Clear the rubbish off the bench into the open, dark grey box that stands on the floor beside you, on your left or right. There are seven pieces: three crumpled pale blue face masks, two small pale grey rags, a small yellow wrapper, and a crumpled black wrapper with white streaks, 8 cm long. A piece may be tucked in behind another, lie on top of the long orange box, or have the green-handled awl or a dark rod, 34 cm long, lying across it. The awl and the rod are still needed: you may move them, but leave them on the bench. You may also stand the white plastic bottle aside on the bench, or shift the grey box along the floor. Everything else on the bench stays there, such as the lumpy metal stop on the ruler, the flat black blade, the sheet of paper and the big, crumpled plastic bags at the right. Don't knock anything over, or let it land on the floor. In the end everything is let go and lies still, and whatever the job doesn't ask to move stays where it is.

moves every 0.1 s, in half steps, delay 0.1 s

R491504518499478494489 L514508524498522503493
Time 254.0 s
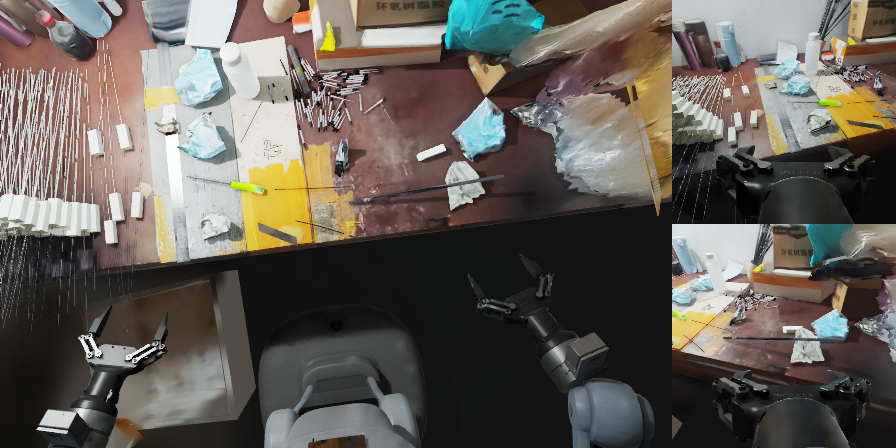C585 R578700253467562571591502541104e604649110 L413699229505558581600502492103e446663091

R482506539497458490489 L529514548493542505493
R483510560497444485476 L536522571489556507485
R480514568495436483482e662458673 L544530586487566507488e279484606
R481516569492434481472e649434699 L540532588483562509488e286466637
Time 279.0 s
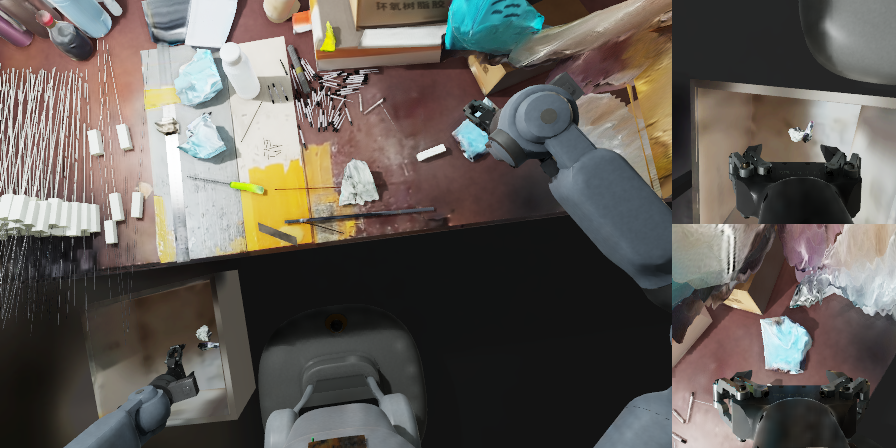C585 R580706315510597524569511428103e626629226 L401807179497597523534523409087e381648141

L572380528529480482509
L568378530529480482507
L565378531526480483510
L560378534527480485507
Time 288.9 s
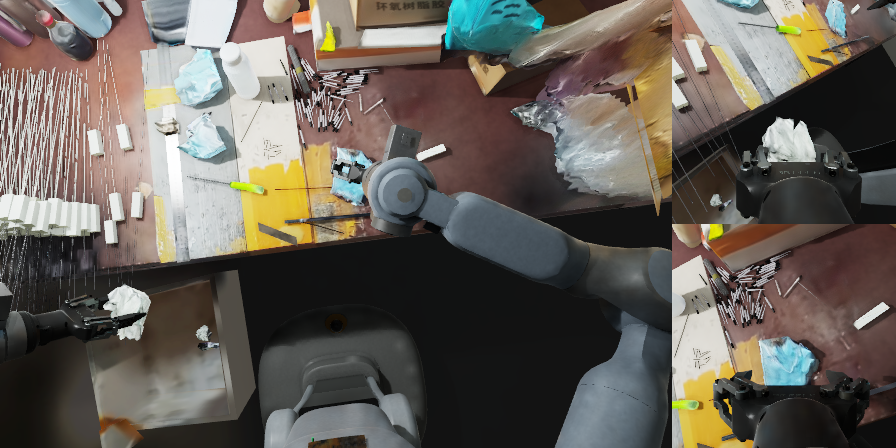C585 R516709297485595528596521480103e613637235 L406711219555583511578453460059e372600137

R533482490526478515500 L498542361472514506500
R555506469526472513500e604470406 L503550367474512507500
R554502464530468511500e600462395 L500562373474508510500
R556502465527470508500 L496580382479512517500
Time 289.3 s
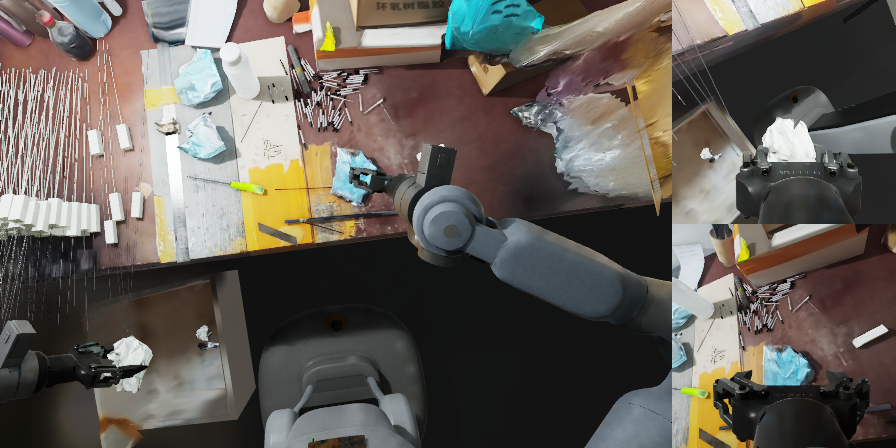C585 R524705296468584544594533506103e628631222 L405722192550586490578450463059e373595137

R551506464521474506500 L490594393484518520500e492506527
R549504473520476503500 L494608414490522520500e487530536
R549506473519476502500 L490620429494526523500
R549506473516476500500 L488628450500526523500
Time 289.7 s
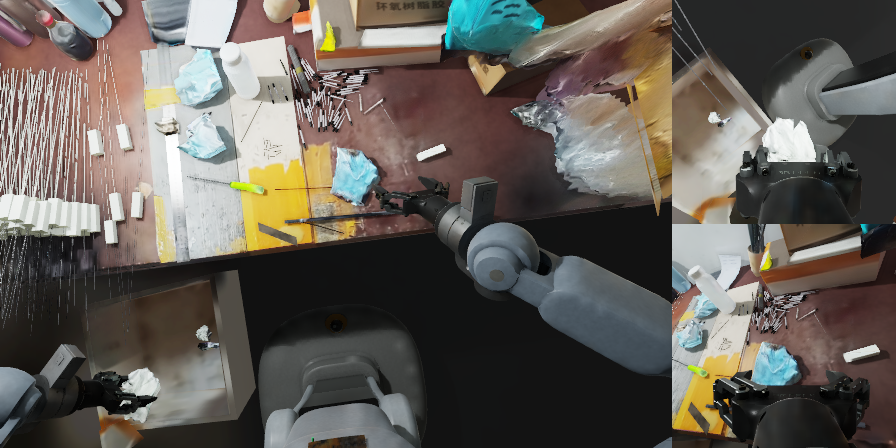C585 R533704291455574550589534530103e640622205 L402745173531592477580462454059e371601142

R551506474514478498500 L486632466501524524500
R550506476514476498500 L479636481505520522500
R551506477512474497500 L477636490508518522500
R558508482514474496500 L472636491508512519500
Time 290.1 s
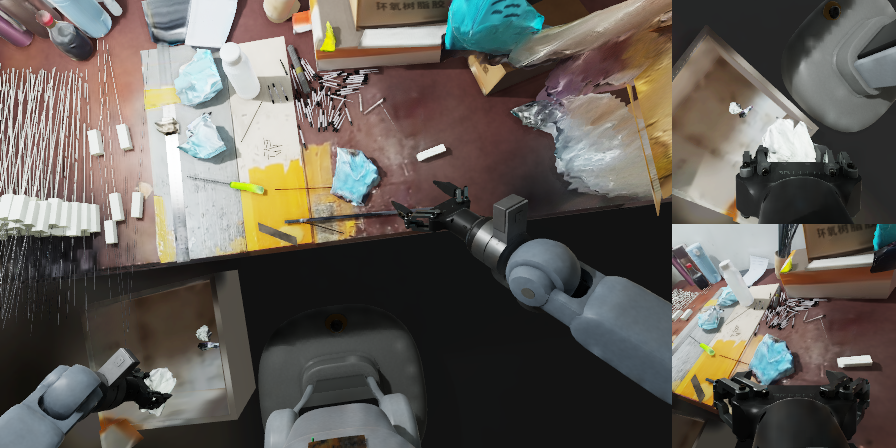C585 R541703285445568548581529551103e645613193 L398773169512597479576477439059e371620147

R559506483515474494500 L478638493507506513500
R564508479515472494500 L468638492506502515500e532616505
R564504479518470496500 L465638493506500515500e543618501
R574508480522468495500 L466640491506498512500
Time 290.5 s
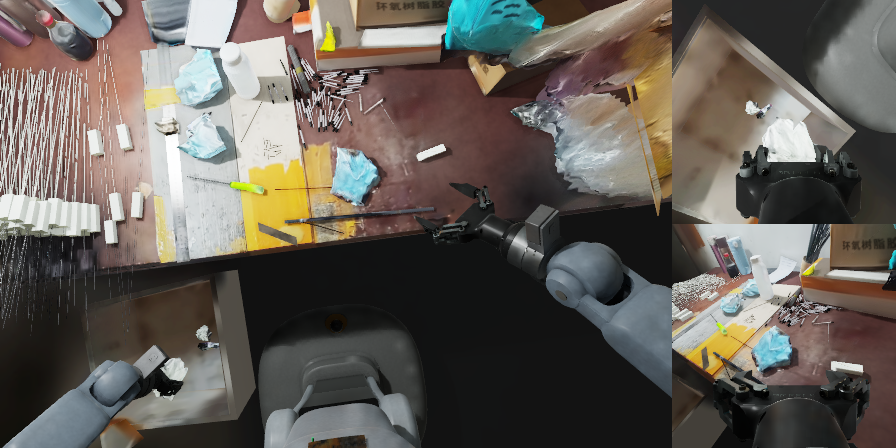C585 R551702281435563543566519572103e647606185 L395802170503599484576488436059e378643151

R578506475528466494500 L461640492506500512500
R572508480523472493500 L459630493506500515500
R562510483519478492500 L459622488506498518500
R536506493511490496500 L463606489506500518500
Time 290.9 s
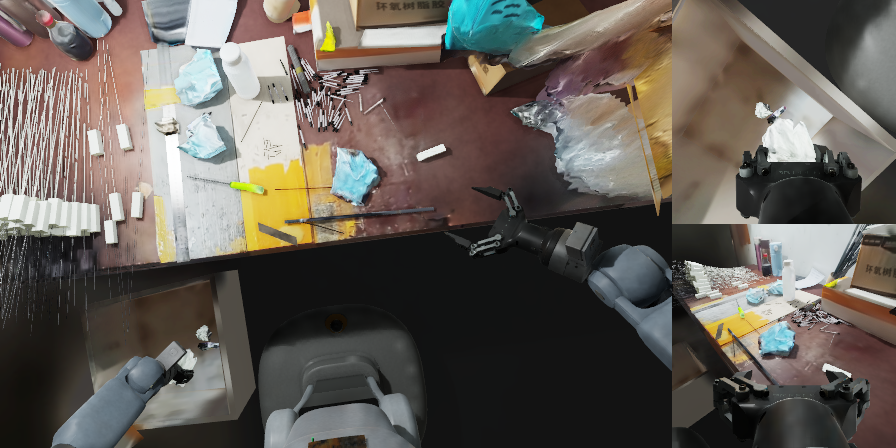C585 R562701276427557539547501588103e647602181 L391829170495599490577497436059e392665154

R520510498 L463594486505500519500
R507506498 L466572488505500517540e587572512
R505506497 L470552489502500514540e581558513
R505506497 L473524489500498510533
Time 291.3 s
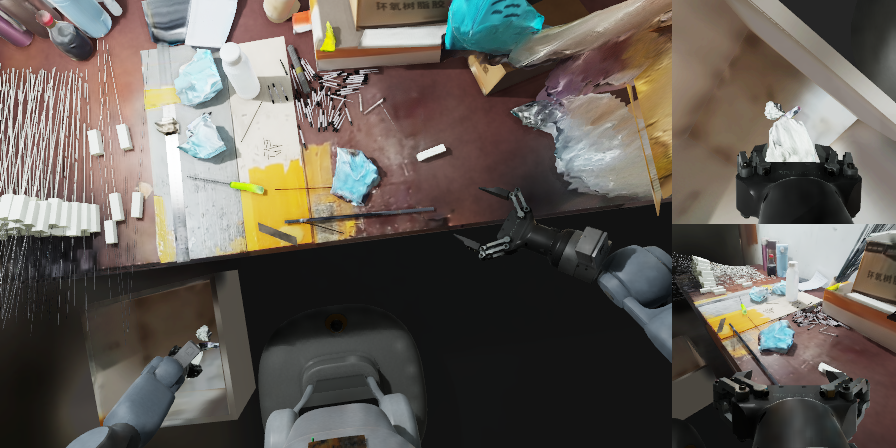C585 R564701276428557539547500588103e647602181 L388845170486599494576507435088e407680157

R505504497 L485506490499500504515
R504504498 L490498497500500500505
R503502500 L496500499
L496500499
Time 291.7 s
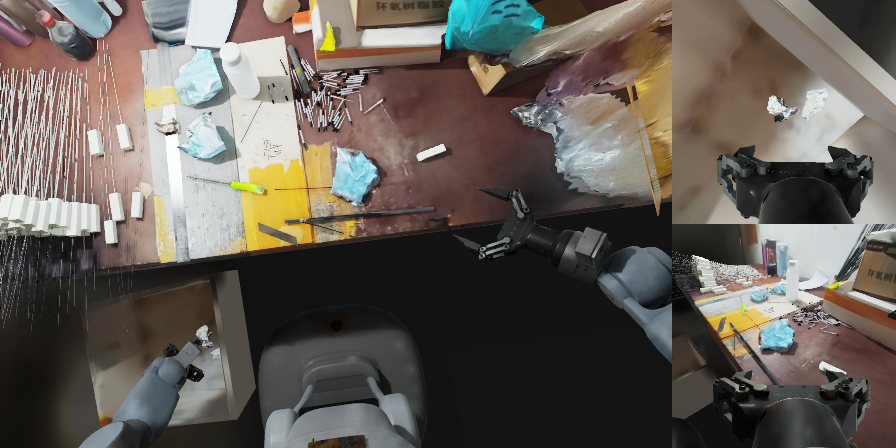C585 R564702276428557539548500588103e647602181 L386846168485599494576508435102e411682158

hold
hold
hold
hold
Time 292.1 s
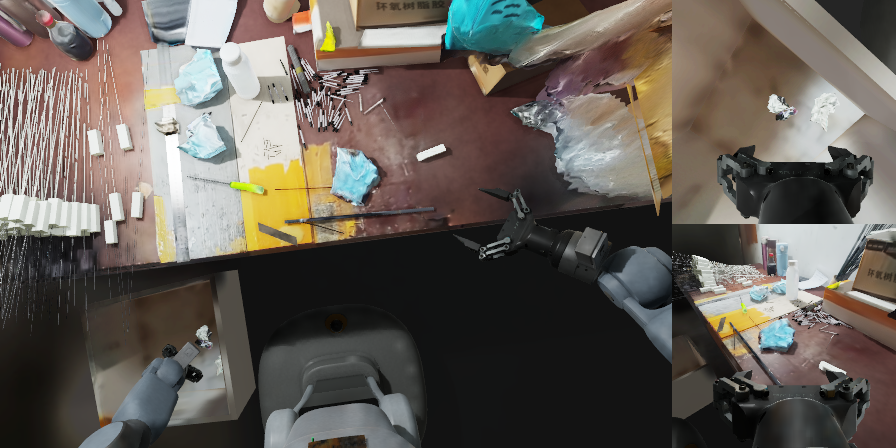C585 R564702276428557539548500588103e647602181 L386846168485599494576508436102e411682158

hold
hold
hold
hold
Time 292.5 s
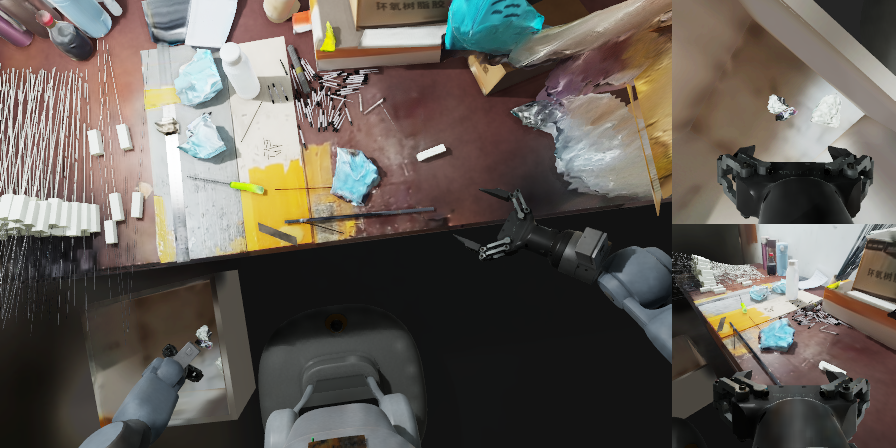C585 R564702276428557539548500588103e647602181 L386846168485599494576508436102e411683158

hold
hold
L509480507500502497500
L517460514499504494500
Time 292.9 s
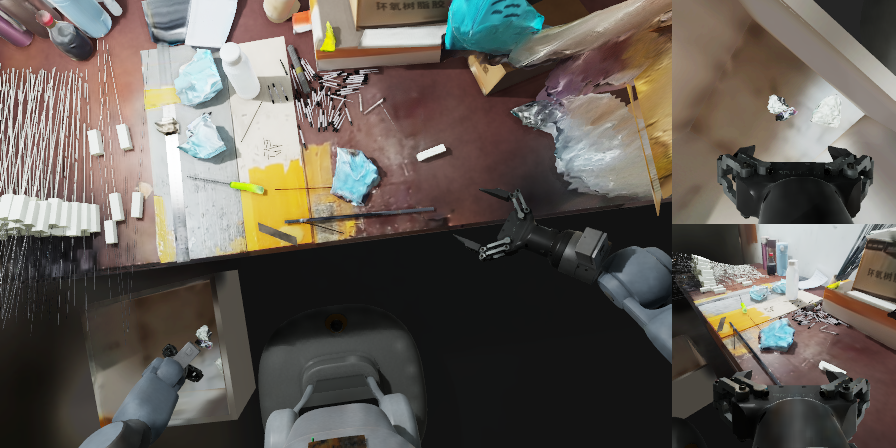C585 R564702276428557539548500588103e647602181 L386845169485599494576507435102e407680157

L530438516501506488500
L550428517502508484500
L560414521502510484500
L566406526501512486500
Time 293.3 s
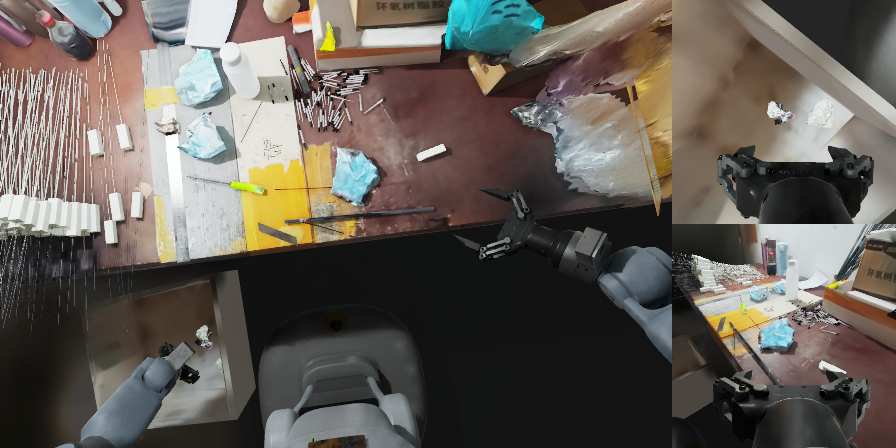C585 R564702276428557539548500588103e647602181 L390830173491599495572503431102e393666152

L572394528504514485500
L575384531504514485500e445416472
L573378527501514486500e453416476
L578378531502514484500
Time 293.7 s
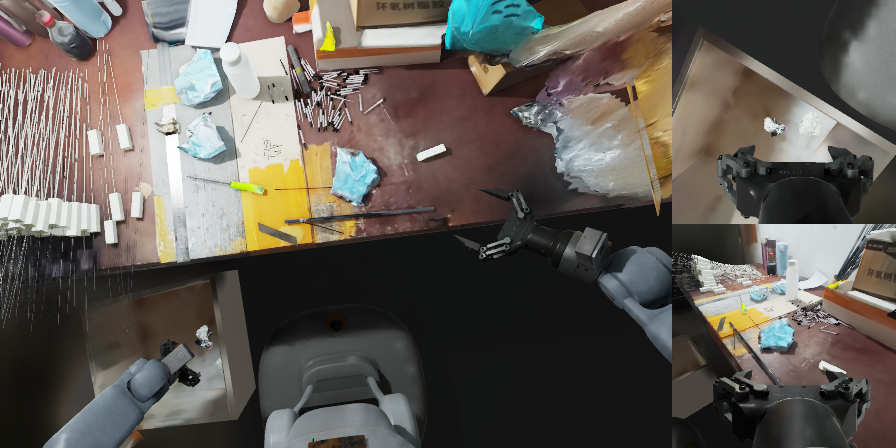C585 R564702276428557539548500588103e647602181 L402806179499600497566498425102e381649148

L571378530500514484500
L566376532497514485500
L559374541496512482500
L555374540495512481500
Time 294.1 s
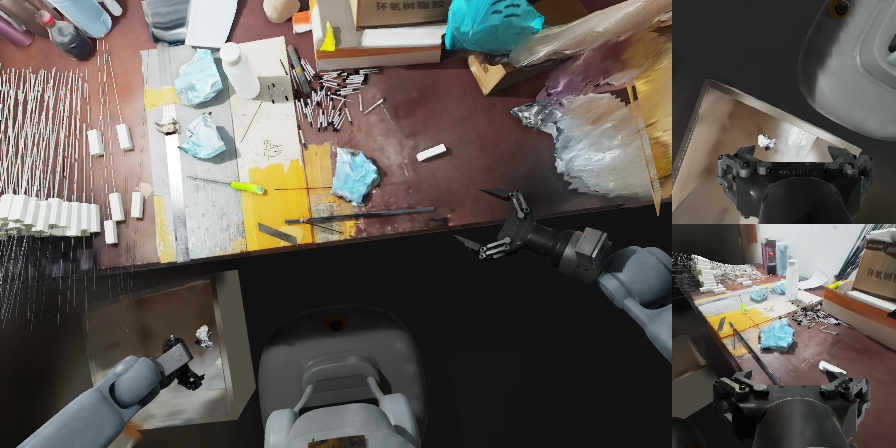C585 R564702276428557539548500588103e647602181 L414781185510599494558489419102e374633147

L545374543495510481500
L542374543495510481500
L534374547496510482500
L532374550498508483500
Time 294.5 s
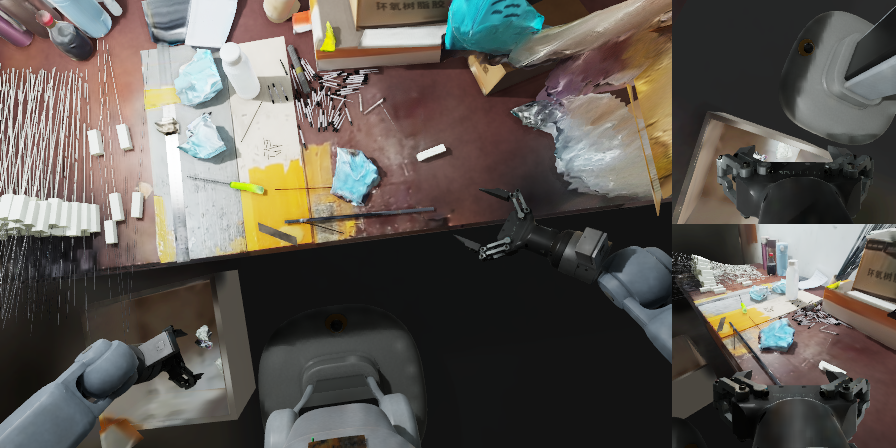C585 R564702276428557539548500588103e647602181 L422755193523597488549478416102e371620147

L525374553500508484500
L520376552498510486500
L517378556501508486500
L514378560504506488500
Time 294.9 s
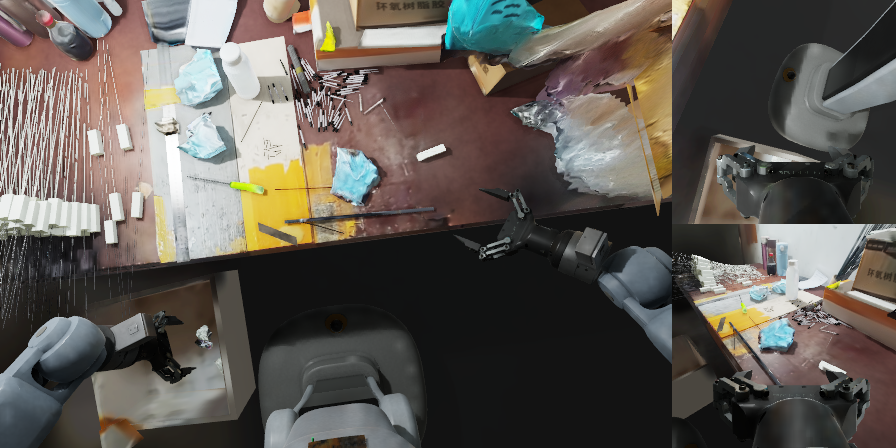C585 R564702276428557539548500588103e647602181 L427729204533593485541472413102e370613146

L510388574509504489500
L512398588511504489500
L504424608513502490500
L498444623515500494500
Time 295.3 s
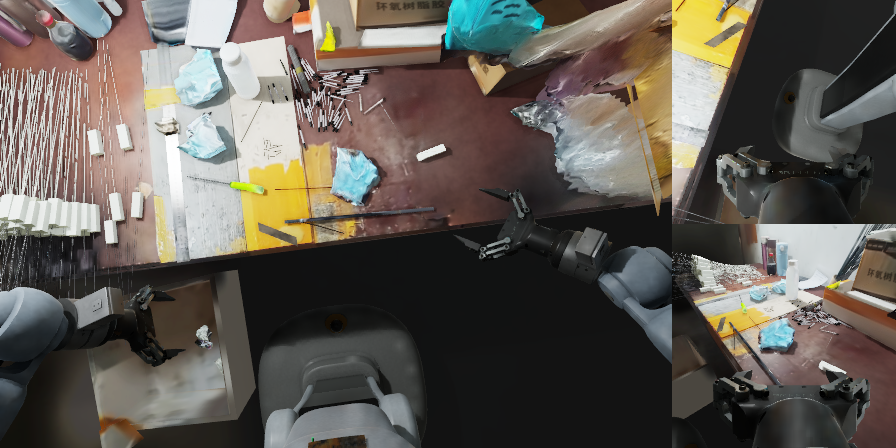C585 R564702276428557539548500588103e647602181 L429708222540591491536475410102e370616150

L493470632514496496500e509592563
L491486638514494496500e518590575
L493500632510492497500
L486500634510492500500
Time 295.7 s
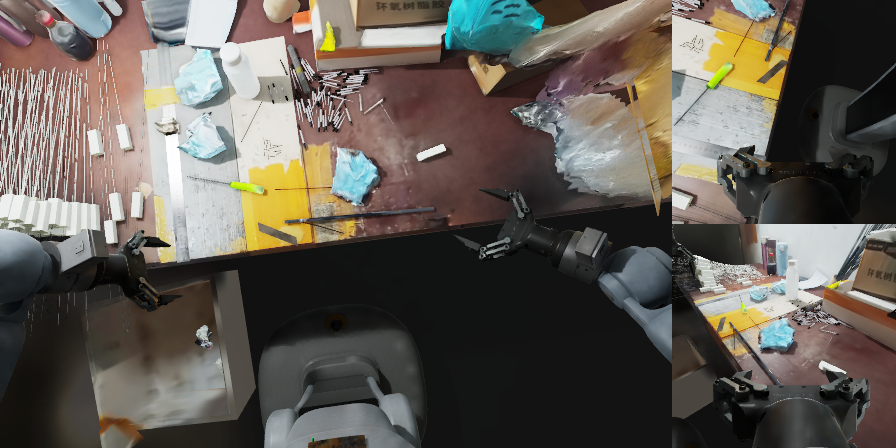C585 R564702276428557539548500588103e647602181 L428705250541591501538484409102e373632164

L489502634509492502500
L486504634508490503500
L489502634506488505500e531502600
L485502633507488508500e532488599
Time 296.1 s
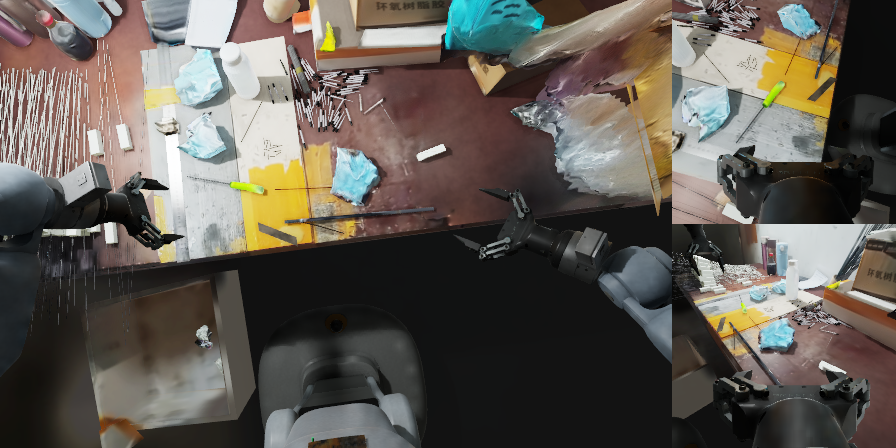C585 R564702276428557539548500588103e647602181 L427705279539592509543491410102e380639185

L482500633507484511500
L484502630507482511500
L488504603505484509500
L489504575505486507500
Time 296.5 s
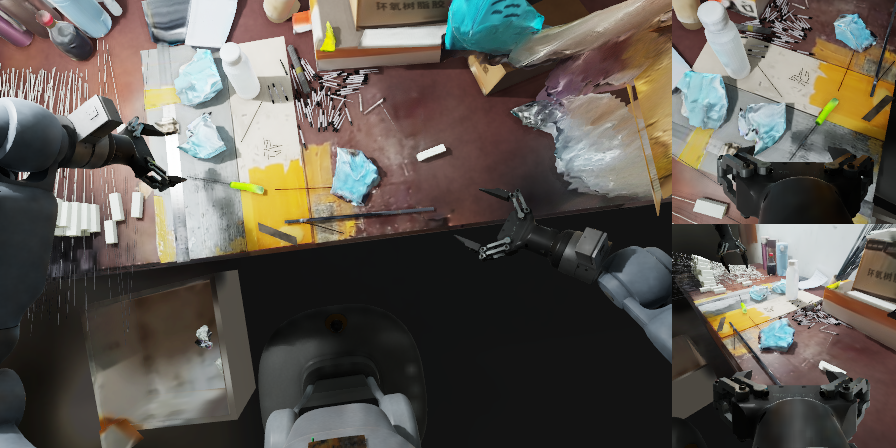C585 R564702276428557539548500588103e647602181 L425705305530593518553500415102e388638201

L490504535502492504500e509482525
L494502508e497482508
L491500498
L494502498
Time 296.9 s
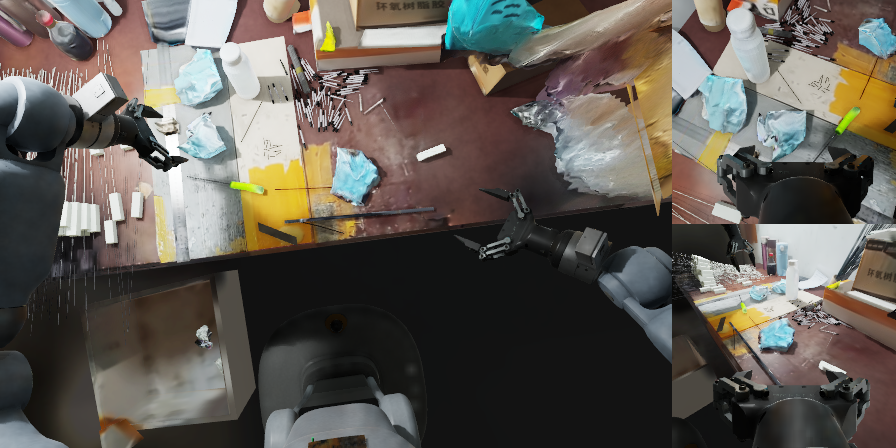C585 R564702276428557539548500588103e647602181 L424705310528594520555502417102e390636206

L497502498
L497502498
hold
hold
hold
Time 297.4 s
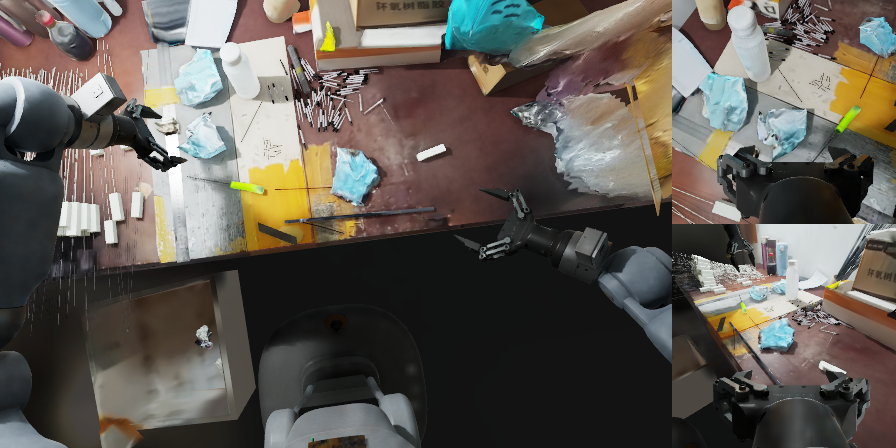C585 R564702276428557539548500588103e647602181 L423705310528594520556501417102e392637208

hold
L515526520
L529552538498502499500
L539574538
L527582534498502499500
L518582519
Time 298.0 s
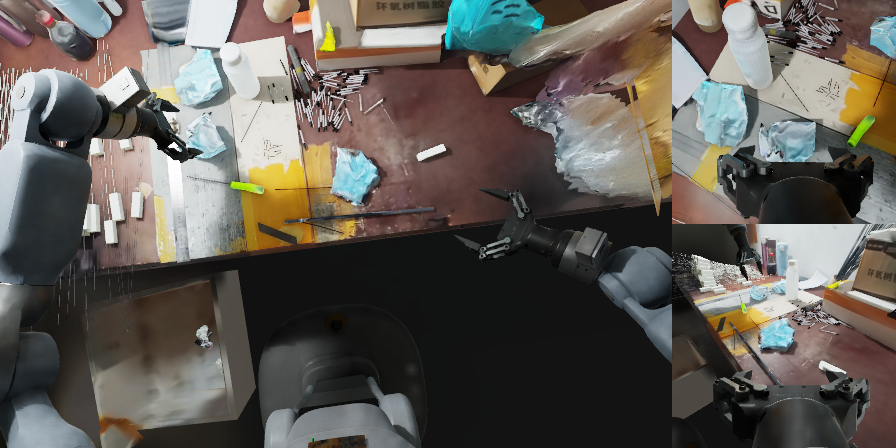C585 R564702276428557539548500588103e647602181 L430718318530593520554501416102e398640214

L514580508
L510572503
L510564503
L503528500499500502478
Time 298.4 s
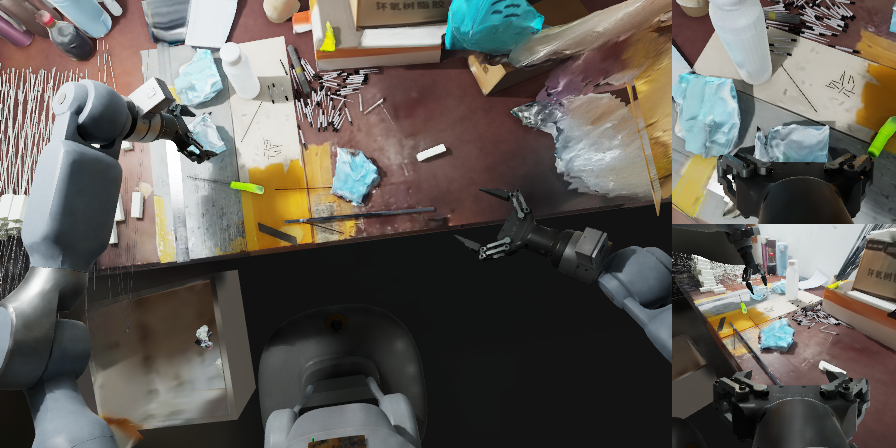C585 R564702276428557539548500588103e647602181 L433732320530593520554501416102e404645217

L497498495499500502478
L497484498500500500462
L498486499500500500473
L501490498500500500461
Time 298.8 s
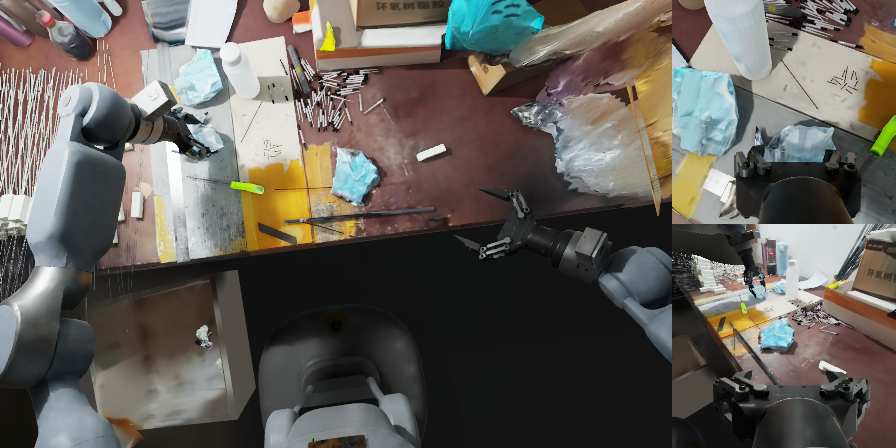C585 R564702276428557539548500588103e647602181 L432731319529594519555500416064e405645217

L503494500501502498472e491488498
L503494500501502498480e492488501
L496494502500500503482
L499468502502500501482
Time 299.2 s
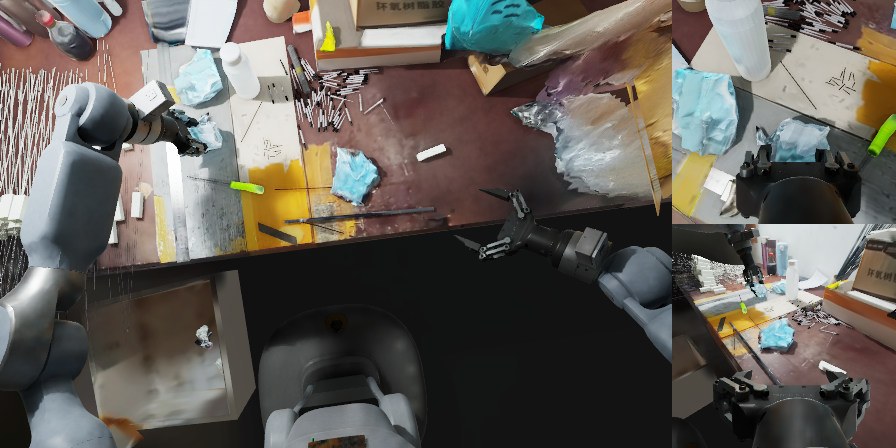C585 R564702276428557539548500588103e647602181 L431730319529594519555500416055e402643216

L500442500502500501482
L495418493501502498490
L497408488501506498490
L492428481503506500490
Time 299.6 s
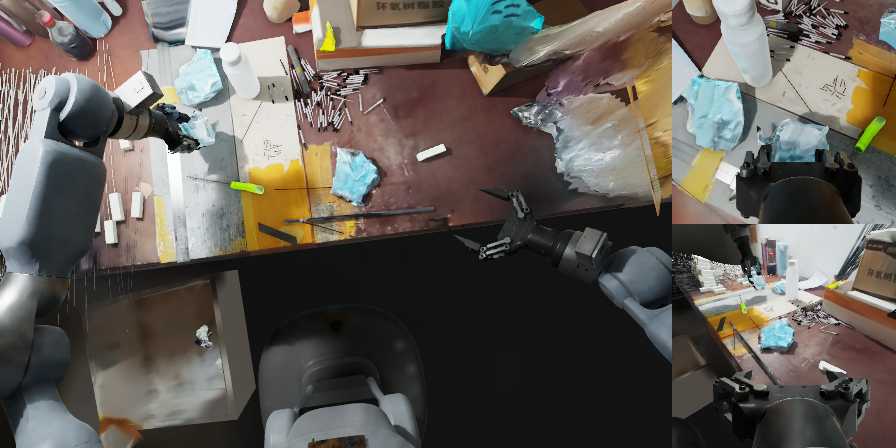C585 R564702276428557539548500588103e647602181 L429716317529594519554500416054e398639214

L495450478503508500490
L501478483
L505490497503502500485e491488495
L507498501501502498486e496492499
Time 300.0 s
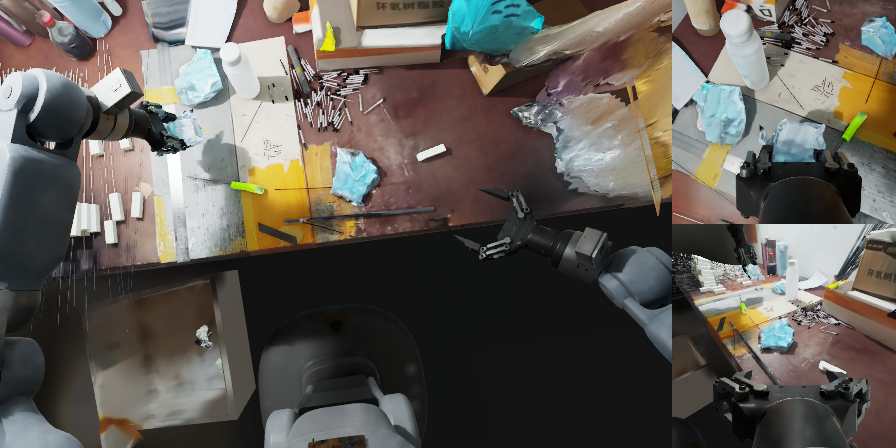C585 R564702276428557539548500588103e647602181 L429710314531593520552501415050e394635211

L500498500500502500486
hold
hold
hold
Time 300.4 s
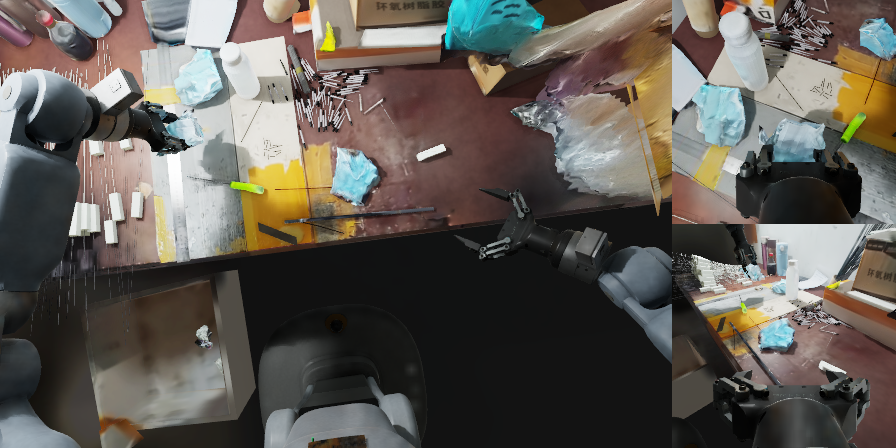C585 R564702276428557539548500588103e647602181 L428710314530593520552501414050e393635211

hold
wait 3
L489484466502504501505
L478468434502510501500
L461472398498512503500
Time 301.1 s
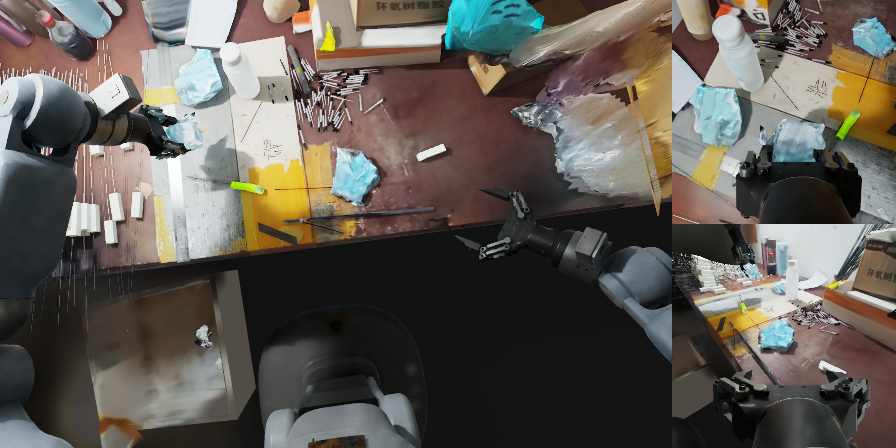C585 R564702276428557539548500588103e647602181 L426707307530593519549502413050e388633204

L463482379498514503500
L457492370498512506500
L457496370497510508500e446460394
L462500371494510508500e457456400
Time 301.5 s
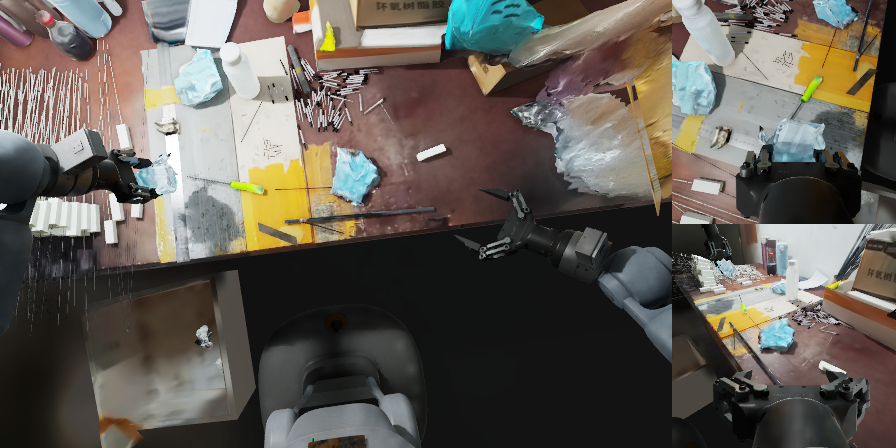C585 R564702276428557539548500588103e647602181 L416704281529595514542501409051e377628184

L458502373493508512500
L467508367490508513500
L472514364489510511500
L479520361486510512500
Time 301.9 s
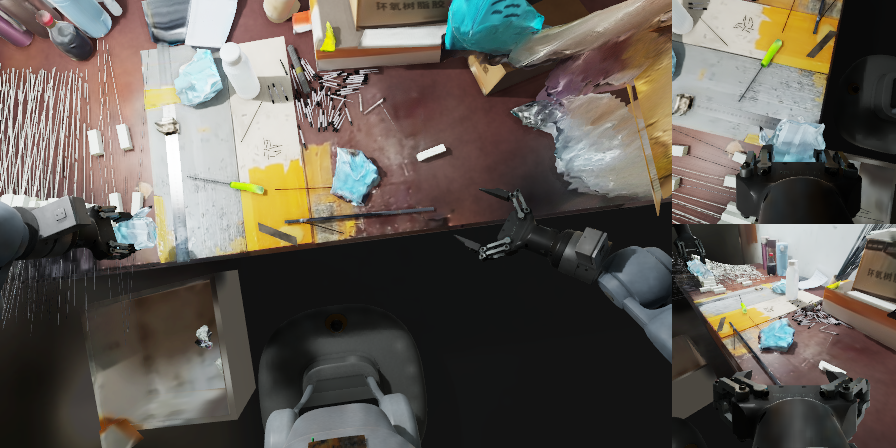C585 R564702276428557539548500588103e647602181 L408705255521598507536499407051e371619165

L482524361483510512500
L491526363480512512500
L494528363479512511500
L501532363477512510500
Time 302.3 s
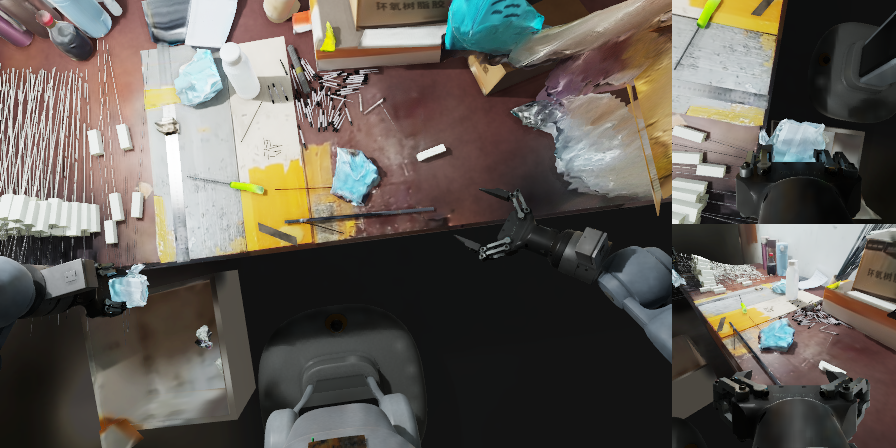C585 R564702276428557539548500588103e647602181 L404710227512599493530489405051e370612151

L499534362476514511500
L502538364476514511500
L502544364474514510500
L502558372475514509500
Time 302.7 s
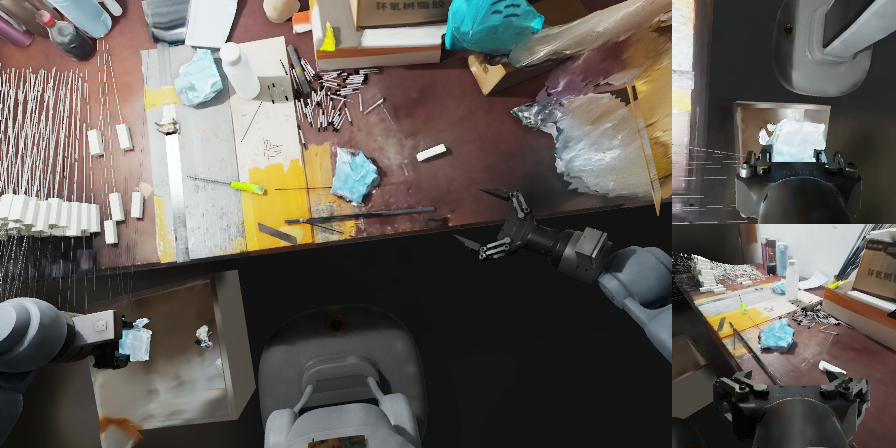C585 R564702276428557539548500588103e647602181 L404718199502597475521475406051e370608145

L498568379478512508500
L493586393484512508500
L489598405488512506500
L485612422492508504500
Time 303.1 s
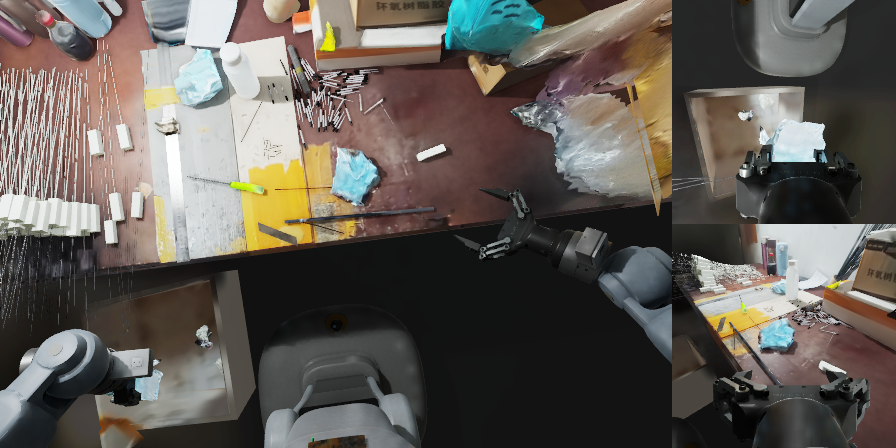C585 R564702276428557539548500588103e647602181 L403735177494593464514465407051e370610146

L480622438496504505500
L475628457501502506500
L472632471504502508500e508580516
L471634482507502508500e514590508
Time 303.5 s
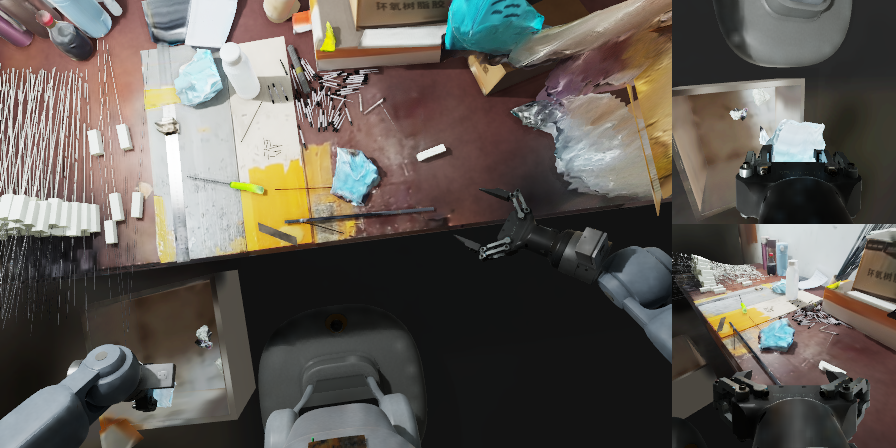C585 R564702276428557539548500588103e647602181 L399762170490594466511468406051e371622152

L474636482506500505500
L466634488508500506500
L462634493508502509500
L463634489507502508500
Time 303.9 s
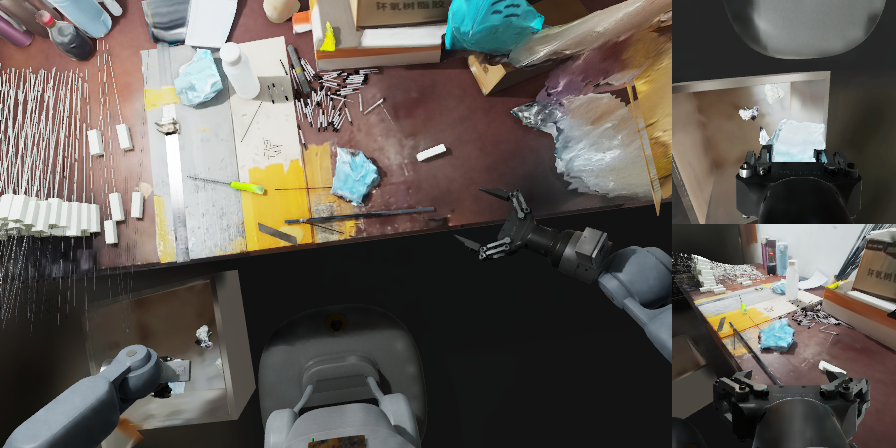C585 R564702276428557539548500588103e647602181 L396790169487595473511474404051e376641154

L463634492508500506500e549598496
L457632489508500509500e559598490
L461632485508498509500
L461622488508498509500
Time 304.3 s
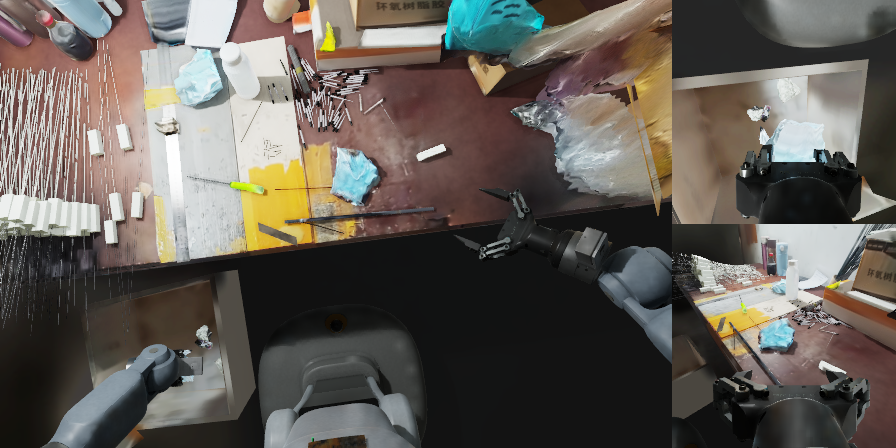C585 R564702276428557539548500588103e647602181 L393819169484597481510482402051e388661156

L457610489508500509500
L457596489507500511500
L459584488509500512500
L463562489507502511540
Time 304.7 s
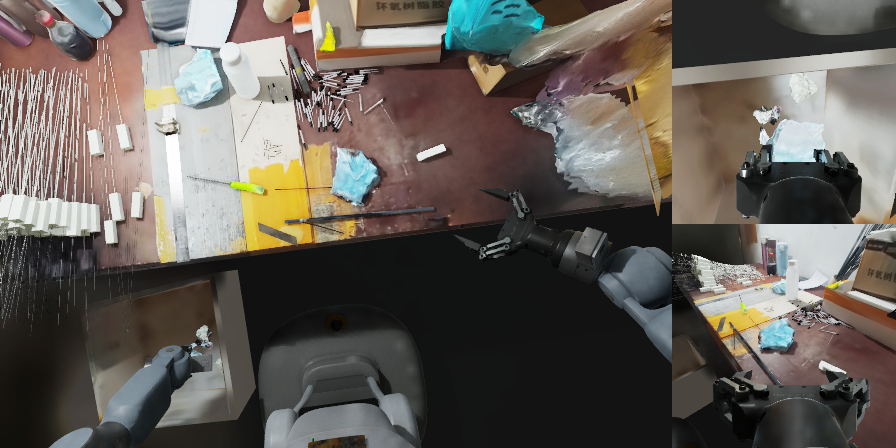C585 R564702276428557539548500588103e647602181 L389840170480597488510490401051e403677159

L464544484504500511540
L472520491502500507540
L481504492499500504523
L484498495500500503512
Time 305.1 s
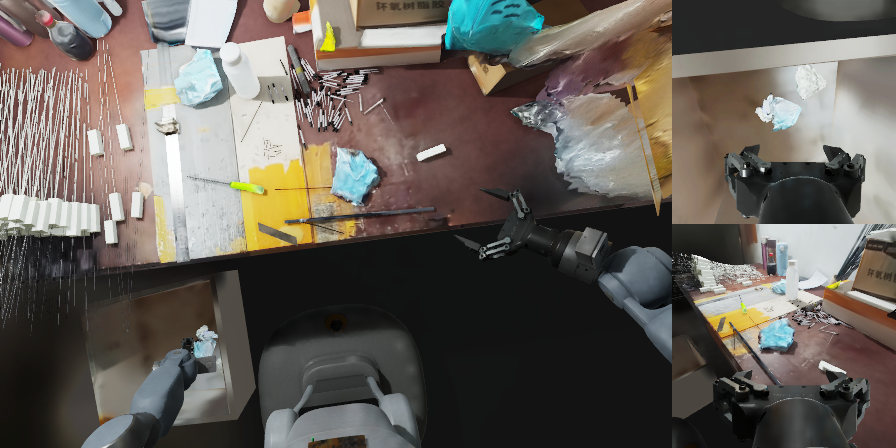C585 R564702276428557539548500588103e647602181 L386846168476597490510492401099e413684161

L494498501
hold
L494498498
L494500498
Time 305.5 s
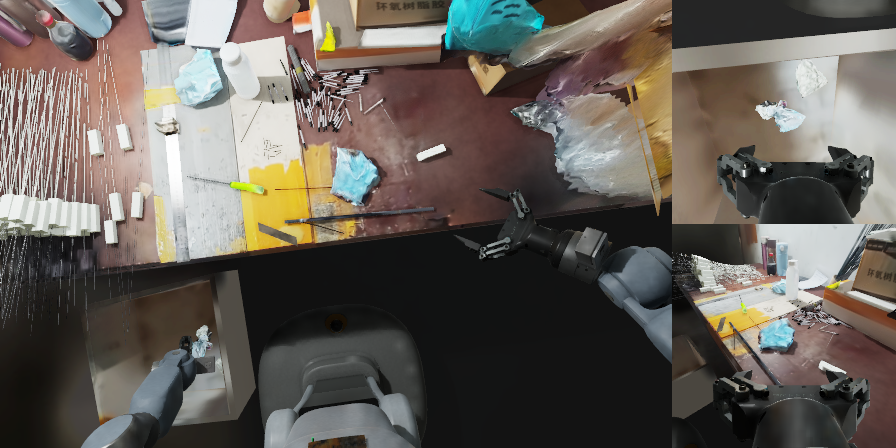C585 R564702276428557539548500588103e647602181 L386846169476597490510492401102e413684161

L497500498
hold
hold
hold
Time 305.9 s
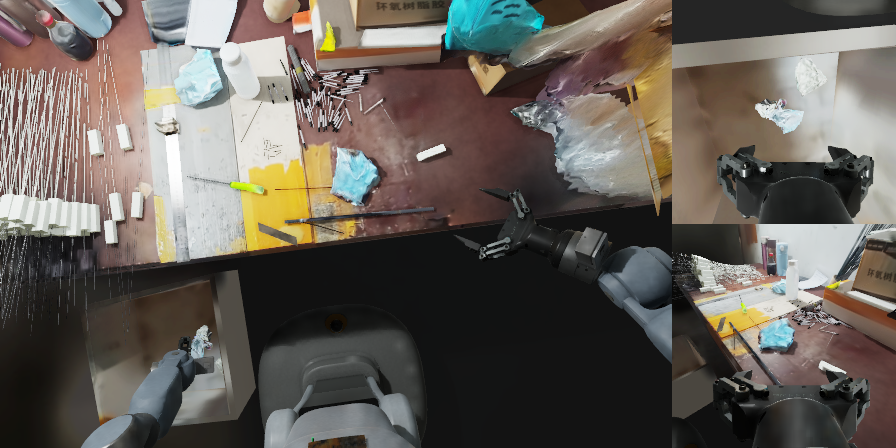C585 R564702276428557539548500588103e647602181 L385846168476597490510492401102e412683160

hold
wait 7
L509478505498498496500
L518456509496494492500
L534434522496492486500
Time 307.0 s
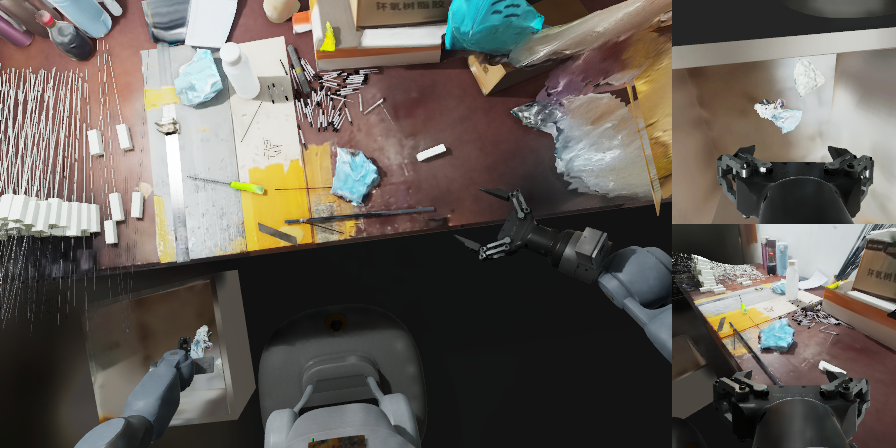C585 R564702276428557539548500588103e647602181 L384841168477597488512490401102e406678159

L556424529496492482500
L567406538499490482500
L572392538499490482500
L577382541500490480500
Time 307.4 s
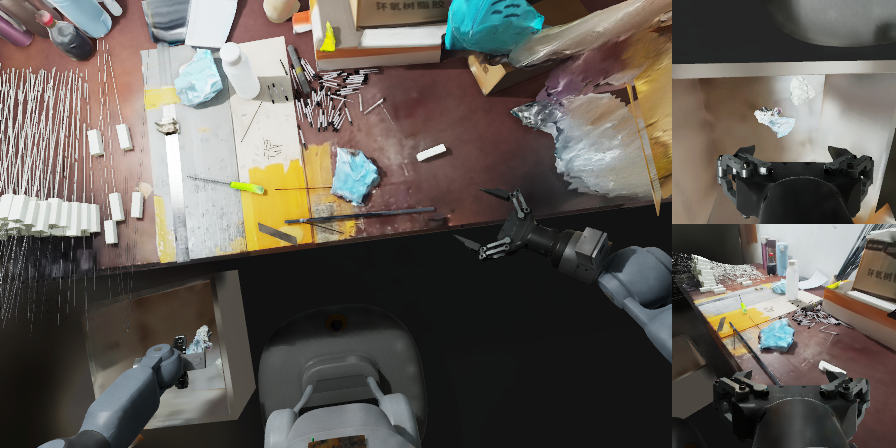C585 R564702276428557539548500588103e647602181 L394822172489598483519486403102e390664155

L576378542500490480500
L575376541499490482500e457428474
L572374541498490483500e464434474
L570374537498490483500
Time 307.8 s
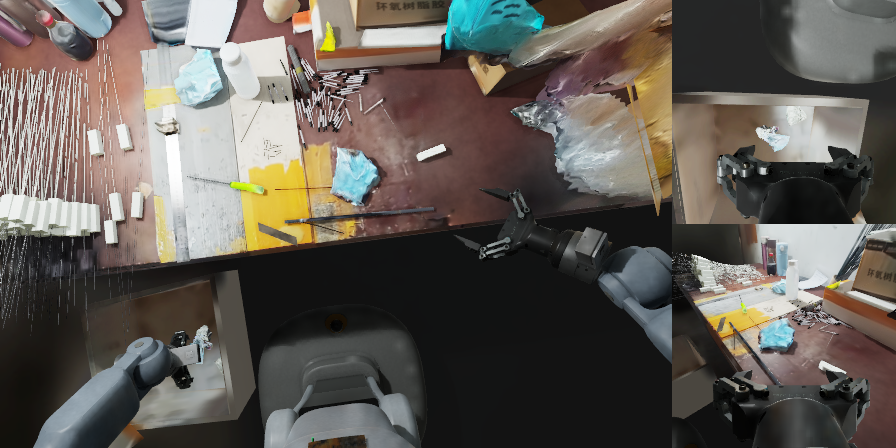C585 R564702276428557539548500588103e647602181 L407796180502598482525482405102e379647151

L563374537498492483500
L556372542500492484500
L551372548500492484500
L546370549500492484500
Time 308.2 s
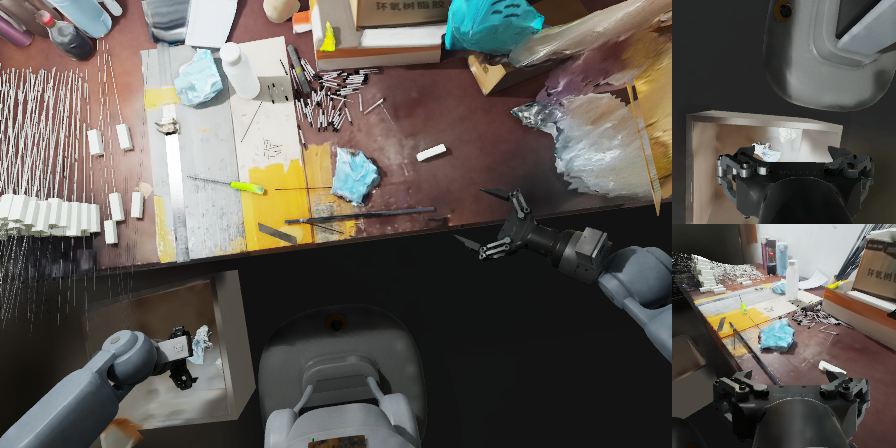C585 R564702276428557539548500588103e647602181 L417770187514597480530477407102e374633148

L540370552501492486500
L532372553501492486500e489444489
L530372556501492486500e491448488
L524374554503490487500
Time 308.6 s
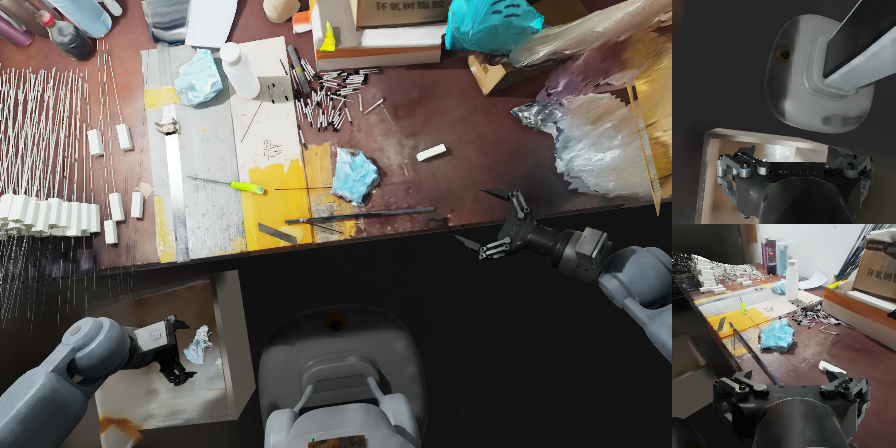C585 R564702276428557539548500588103e647602181 L424743198525595481534473410102e371621147

L520372559506490487500
L514376567508490486500
L512382575513490487500
L504400595517486488500
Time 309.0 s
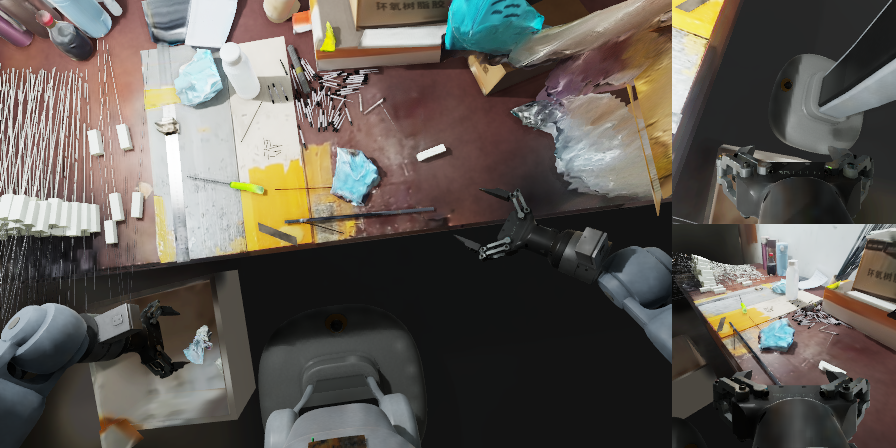C585 R564702276428557539548500588103e647602181 L428717211536592489539474411102e370612146

L501416612520484488500
L493448629521482489500
L491470638523480490500
L487488640522476492500
